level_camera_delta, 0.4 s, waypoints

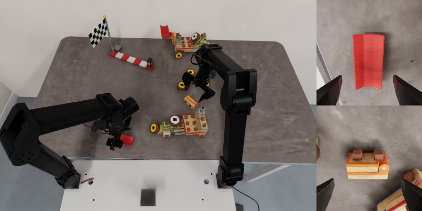R 175 767 524, -19 97 -17, 64 -1 -77, 83. L -146 770 313, 0 100 1, 23 -1 97, 64. Camera 836, 1 86 52, 100 -1 0

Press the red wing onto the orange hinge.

R493537494500500500501 L501539500500500500501
